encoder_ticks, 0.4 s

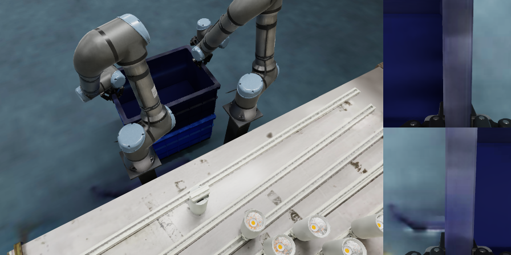R joints -254 -104 -134 -32 91 16, -430 -289 683, 0 -1 -100, 2 100 -1, 27. L joints 110 -103 -135 -32 90 21, -425 291 682, 1 1 -100, 1 100 1, 27. Camera 570 -327 1803, -47 25 -85, 48 88 0
-847,865,521,1684,3080,2231,27,3301,873,516,1679,3072,2283,27

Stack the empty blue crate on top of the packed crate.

-845,855,519,1696,3079,2234,0,3306,870,511,1690,3075,2286,0
